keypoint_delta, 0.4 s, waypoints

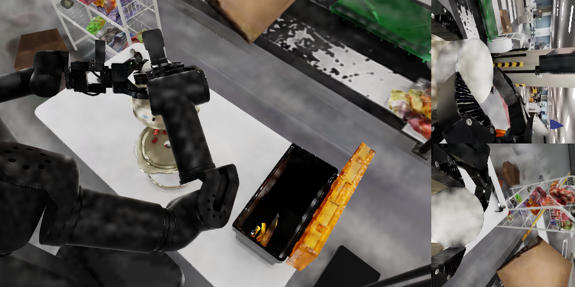R -181 689 703, -25 57 78, 95 0 31, 95. L -170 724 699, 95 23 21, 22 1 -98, 97. Camera 1024, 0 85 53, 100 0 0

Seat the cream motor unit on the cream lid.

R515499395538499514461499488 L514499396493496540510498461
